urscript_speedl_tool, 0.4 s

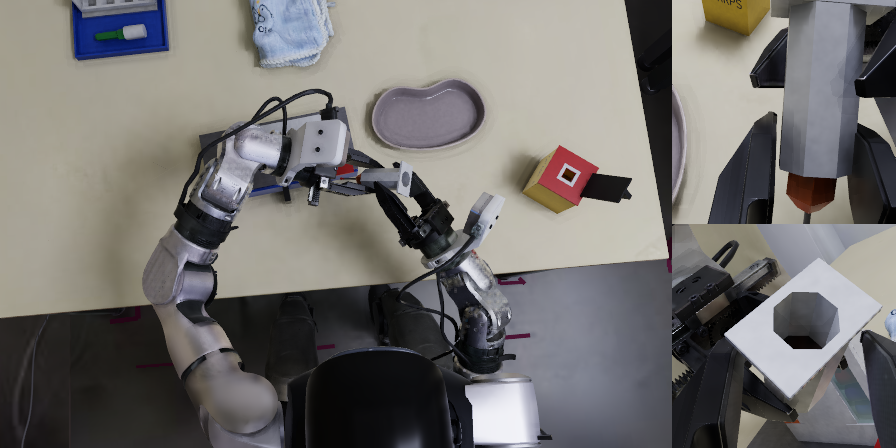R 66 732 167, -62 -26 74, 55 54 64, 43. L 48 743 172, 91 39 -14, -16 2 -99, 26. Camera 921, 0 99 15, 100 0 0

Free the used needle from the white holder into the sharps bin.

speedl(in_tool([0.000, 0.000, 0.000, 0.00, 0.00, 0.01]), a=5) # right
rq_move(255) # right
speedl(in_tool([0.000, 0.000, 0.000, 0.00, 0.00, 0.00]), a=5) # left
rq_move(255) # left
